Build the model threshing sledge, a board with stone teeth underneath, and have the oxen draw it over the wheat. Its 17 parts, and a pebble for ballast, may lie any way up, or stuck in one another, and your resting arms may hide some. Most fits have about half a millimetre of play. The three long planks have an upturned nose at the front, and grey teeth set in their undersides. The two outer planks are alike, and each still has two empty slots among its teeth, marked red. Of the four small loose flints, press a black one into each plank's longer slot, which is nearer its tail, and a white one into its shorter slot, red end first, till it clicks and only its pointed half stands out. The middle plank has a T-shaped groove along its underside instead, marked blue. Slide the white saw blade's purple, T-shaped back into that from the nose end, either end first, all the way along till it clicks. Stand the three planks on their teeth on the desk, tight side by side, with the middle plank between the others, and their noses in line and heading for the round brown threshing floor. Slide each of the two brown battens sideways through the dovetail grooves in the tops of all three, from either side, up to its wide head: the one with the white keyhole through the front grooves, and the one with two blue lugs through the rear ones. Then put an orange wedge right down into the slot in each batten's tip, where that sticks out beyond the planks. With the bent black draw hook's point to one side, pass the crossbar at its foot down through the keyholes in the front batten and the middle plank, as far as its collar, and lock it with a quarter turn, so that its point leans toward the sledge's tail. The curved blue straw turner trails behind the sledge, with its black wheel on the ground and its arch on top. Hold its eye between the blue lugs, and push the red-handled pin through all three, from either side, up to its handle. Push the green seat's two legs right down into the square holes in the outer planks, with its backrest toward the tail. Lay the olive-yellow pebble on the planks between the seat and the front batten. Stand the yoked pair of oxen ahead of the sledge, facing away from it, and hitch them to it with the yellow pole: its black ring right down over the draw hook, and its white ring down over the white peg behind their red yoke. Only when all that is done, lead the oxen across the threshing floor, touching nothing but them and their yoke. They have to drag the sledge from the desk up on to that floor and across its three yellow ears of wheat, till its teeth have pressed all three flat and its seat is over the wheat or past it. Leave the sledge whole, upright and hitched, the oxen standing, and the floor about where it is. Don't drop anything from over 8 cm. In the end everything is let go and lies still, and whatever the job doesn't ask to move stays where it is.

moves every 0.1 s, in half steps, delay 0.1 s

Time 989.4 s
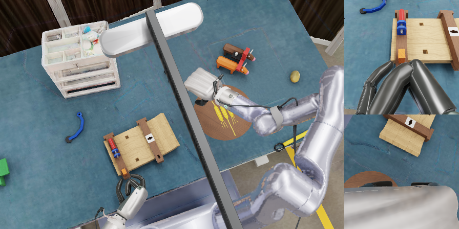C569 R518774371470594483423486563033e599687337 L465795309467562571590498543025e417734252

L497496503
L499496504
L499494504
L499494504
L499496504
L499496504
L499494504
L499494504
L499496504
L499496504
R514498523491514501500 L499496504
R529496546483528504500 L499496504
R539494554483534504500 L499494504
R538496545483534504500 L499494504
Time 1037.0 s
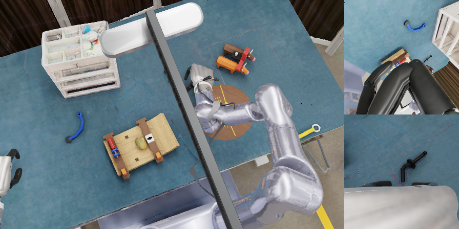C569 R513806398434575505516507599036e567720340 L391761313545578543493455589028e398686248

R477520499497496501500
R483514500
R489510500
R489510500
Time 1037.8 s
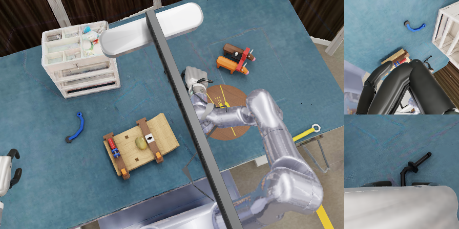C569 R509810398433575503514508599036e563723338 L391761313545578543493455589028e398686248

R495504502503500499479
R494504500500500500488
R496504500500500500495
R496502499500500500494
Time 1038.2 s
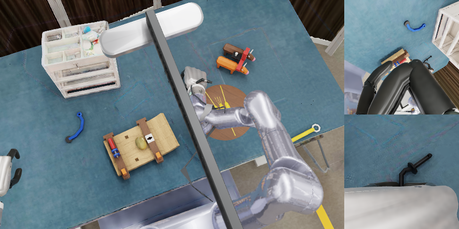C569 R508811398434575504514507599008e562724338 L391761313545578543493455589028e398686248

R499500497
hold
hold
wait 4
R503470499497498501496
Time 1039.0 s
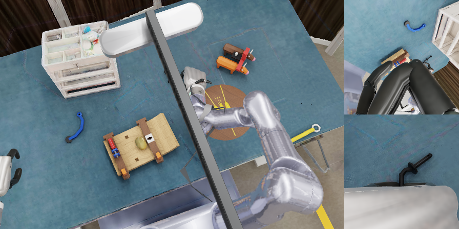C569 R508811398433575504514507599008e563722339 L391761313545578543493455589028e398686248

R501440498
R506440500489498511496
R507460488475496518496
R509474482470496520496
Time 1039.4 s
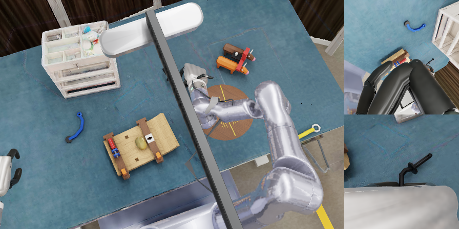C569 R508801395429570494510518598008e570715342 L391761313545578543493455589028e398686248

R506478481471496523496
R503480475471498525496
R502480473470500522496
R497476469468504522496
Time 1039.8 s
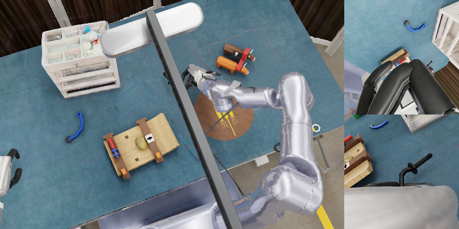C569 R509797390419555479503541591008e580706343 L391761313545578543493455589028e398686248

R494474467468506522496
R493474463469510518496
R490472460470514516496
R484470455471518512496
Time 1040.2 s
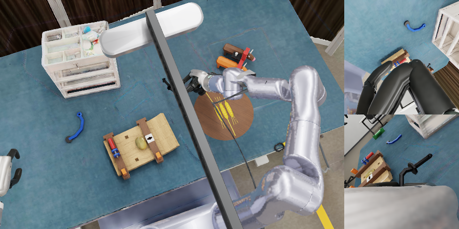C569 R507792381411537474502561579008e583699343 L391761313545578543493455589028e398686248

R482468454470522510496
R480468453472524506496
R479466455474526507496
R478468452474522505496
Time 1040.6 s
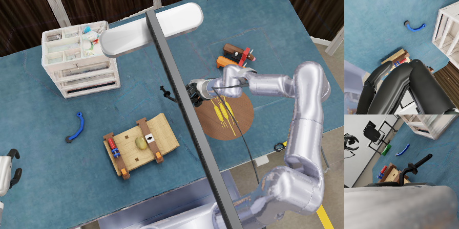C569 R503786371405527483510577563008e584693344 L391761313545578543493455589028e398686248

R480468453474524505496
R478468452474526505496
R478470452474524505496
R475472455478526506496
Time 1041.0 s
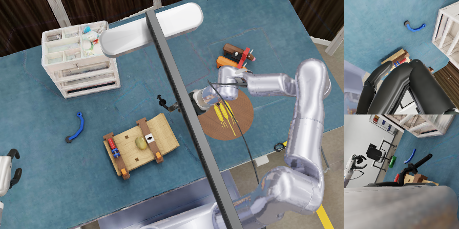C569 R498779360402521497517588544008e583691344 L391761313545578543493455589028e398686248

R472474457480528507496
R470480456482526508496
R469482460484528507496
R480490475492514503496
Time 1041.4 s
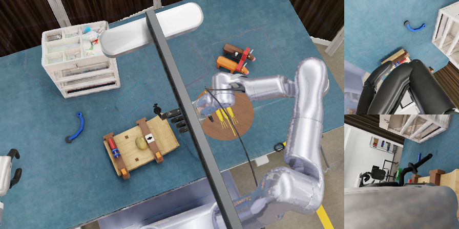C569 R492775351403516518521595525008e581690344 L391761313545578543493455589028e398686248

R478492478496512505496
R478494480493522506496
R475492471493514506496
R486494488499508502496
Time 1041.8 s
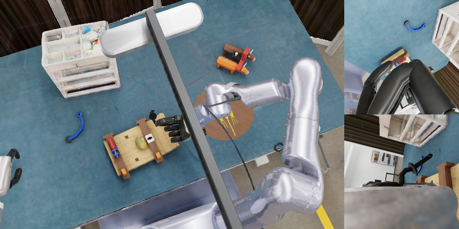C569 R488773347405514528520596518008e578692345 L391761313545578543493455589028e398686248

R488496491499508502496
R487496490497508503496
R486496486497508503496
R488494491499508502496
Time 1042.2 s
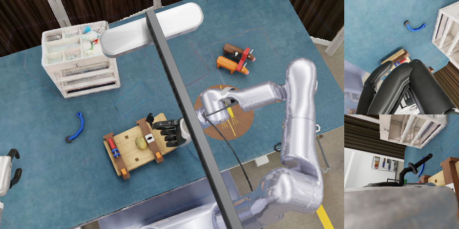C569 R486773344407514535520597514008e576693345 L391761313545578543493455589028e398686248

R489496489499506502496
R488496491499508504496
R489496489497506503496
R491496494
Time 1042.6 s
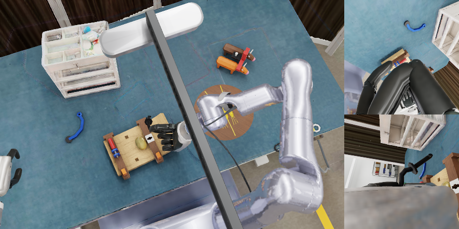C569 R484772342409513540519598511008e574694346 L391761313545578543493455589028e398686248

R496498500
hold
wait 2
R499502502487502499496
R499506502473500498496
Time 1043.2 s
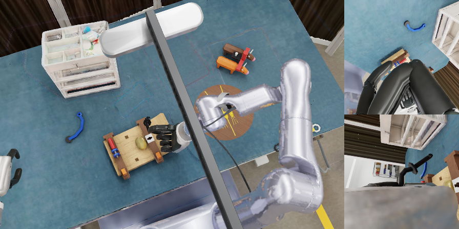C569 R484772341409515538519598508008e574695346 L391761313545578543493455589028e398686248

R501504503464502498497
R501504503464504498497
R502506501464506498497
R503508499462504498497
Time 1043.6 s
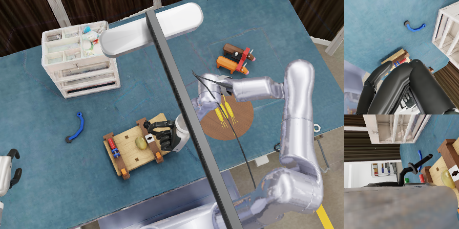C569 R483773342409524533520597484008e575697345 L391761313545578543493455589028e398686248

R503510499462502498497
R501508496465502497497
R501508496465502497497
R500506496464500498497
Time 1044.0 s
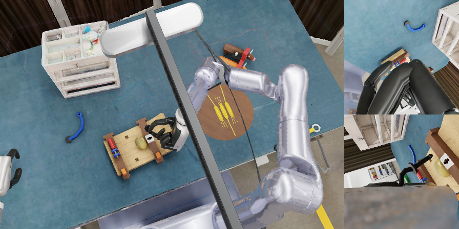C569 R484775342410534526522589460008e572703345 L391761313545578543493455589028e398686248

R500510496473500498497
R500512494484500498497
R500514496487500499497
R501512498489500500497
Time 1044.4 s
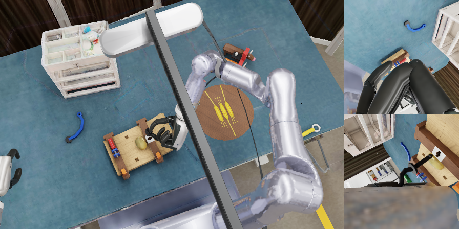C569 R484778342410538521522582447008e567707345 L391761313545578543493455589028e398686248

R499506497
hold
hold
hold
